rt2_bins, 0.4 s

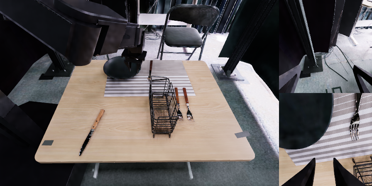R 236 -606 95, -4 4 -100, -10 -99 -3, 32. L 554 223 186, 94 -1 -35, -1 -100 2, 99. Base. Camera -304 -689 534, 67 7 -74, 12 -99 2

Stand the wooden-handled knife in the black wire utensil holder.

0 93 144 127 150 125 140 169 128 128 128 128 128 128 2 128 128 128
